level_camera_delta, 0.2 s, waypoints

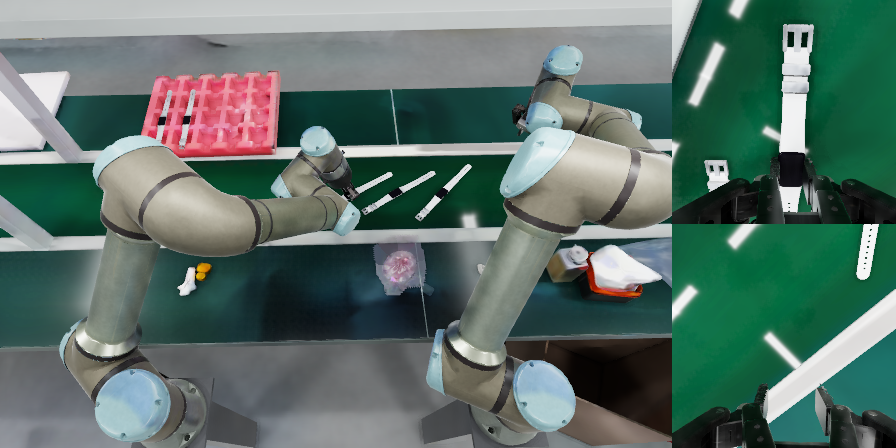R 559 903 830, 17 97 18, -73 0 68, 45. L 34 1008 703, 28 94 19, -55 0 84, 23. Camera 1026, -1 86 51, 100 1 0

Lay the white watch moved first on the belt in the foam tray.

R500500500500500500499 L501483501500500500478
